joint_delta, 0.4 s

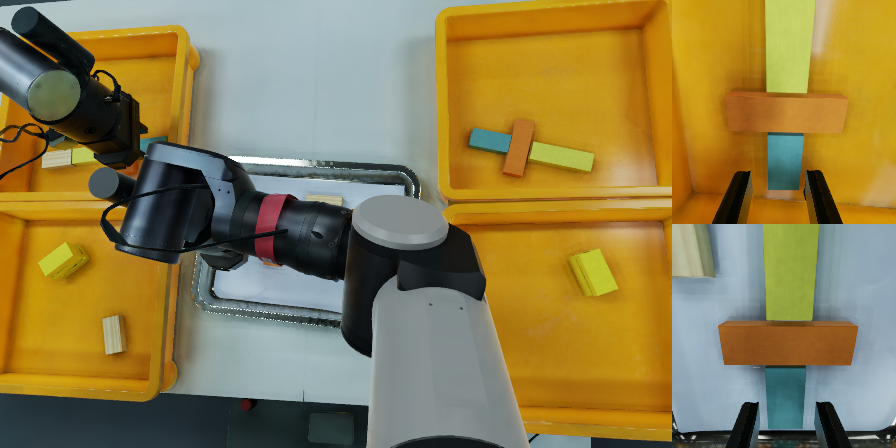R joints -65 -9 63 -78 -38 87 81, 255 60 34, 0 0 -100, -100 8 0, 36. L joints -65 50 -56 -67 67 69 -40, 411 254 41, 0 0 -100, 99 12 0, 36. Camera 154 -198 720, 17 16 -97, 3 -99 -15

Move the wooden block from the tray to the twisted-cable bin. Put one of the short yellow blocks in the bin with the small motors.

R477419504416445518513511 L605700546200515516290518
